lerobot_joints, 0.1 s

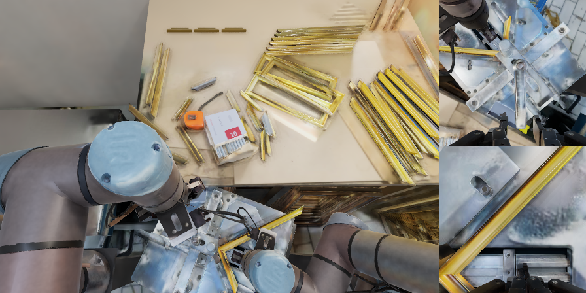R joints 146 -93 156 -153 -91 -101, 34 -97 -15, 0 1 -100, -37 -93 0, 0. L joints 6 -115 124 -100 -90 -111, 166 90 229, 0 0 -100, -47 88 0, 34. Camera 79 0 757, 40 -1 -92, -1 -100 1
{"right_j1.pos": 145.8, "right_j2.pos": -93.2, "right_j3.pos": 155.8, "right_j4.pos": -152.8, "right_j5.pos": -90.5, "right_j6.pos": -101.5, "right_grip.pos": 0, "left_j1.pos": 6.2, "left_j2.pos": -114.7, "left_j3.pos": 124.2, "left_j4.pos": -99.7, "left_j5.pos": -90.4, "left_j6.pos": -111.0, "left_grip.pos": 39}

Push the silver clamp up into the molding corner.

{"right_j1.pos": 146.3, "right_j2.pos": -91.0, "right_j3.pos": 154.1, "right_j4.pos": -153.3, "right_j5.pos": -90.4, "right_j6.pos": -101.0, "right_grip.pos": 0, "left_j1.pos": 6.3, "left_j2.pos": -113.8, "left_j3.pos": 128.0, "left_j4.pos": -104.3, "left_j5.pos": -90.4, "left_j6.pos": -111.1, "left_grip.pos": 39}
